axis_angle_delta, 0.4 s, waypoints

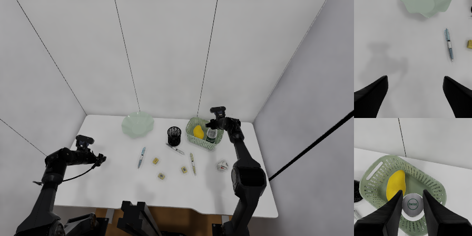R 519 -260 190, 61 16 -77, 23 -97 -2, 29. L 271 326 199, 48 -13 -87, -22 -98 2, 81. Camera -83 -67 965, 63 2 -78, 5 -100 2

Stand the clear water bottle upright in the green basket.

right position: 1.2 -0.7 -1.8; rotation: -0.08 -0.96 -0.26 5.2; gripper: 1.9
left position: -0.6 0.3 -0.9; rotation: 0.62 0.47 -0.63 3.2; gripper: 8.2
